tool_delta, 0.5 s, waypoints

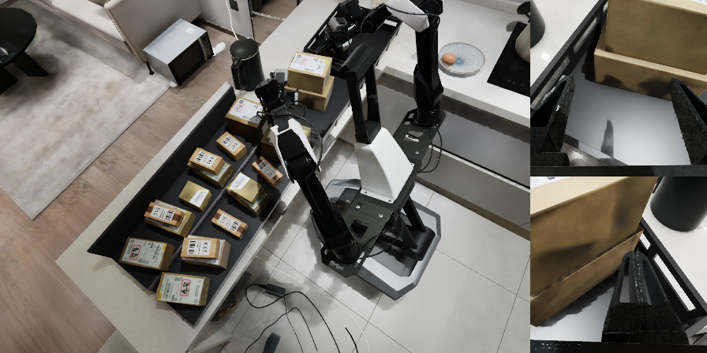R 135 771 910, -88 35 -33, -41 -16 90, 0. L 1 750 701, 19 44 88, 98 -7 -18, 71. Camera 929, -10 90 42, 99 11 0

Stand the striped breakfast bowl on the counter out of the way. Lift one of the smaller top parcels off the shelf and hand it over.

R453532460457476521528 L455402376549480463512
